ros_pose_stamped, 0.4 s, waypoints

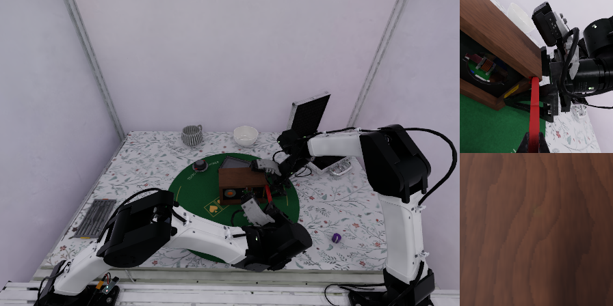R 362 -115 43, -5 61 -79, 100 8 0, 86. L 238 -117 101, 98 -12 -18, 5 -69 72, 7. Camera -167 -1 655, 76 2 -65, 2 -100 0
right_pose: {position: {x: 0.3620, y: -0.1145, z: 0.0434}, orientation: {x: -0.642, y: -0.696, z: -0.218, w: 0.237}}
right_gripper: {position: 0.0859}
left_pose: {position: {x: 0.2378, y: -0.1166, z: 0.1012}, orientation: {x: 0.723, y: 0.265, z: 0.568, w: 0.292}}
left_gripper: {position: 0.0073}

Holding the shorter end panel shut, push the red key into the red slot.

right_pose: {position: {x: 0.3620, y: -0.1186, z: 0.0411}, orientation: {x: -0.650, y: -0.696, z: -0.210, w: 0.223}}
right_gripper: {position: 0.0748}
left_pose: {position: {x: 0.2318, y: -0.1163, z: 0.0994}, orientation: {x: 0.724, y: 0.256, z: 0.573, w: 0.287}}
left_gripper: {position: 0.0000}
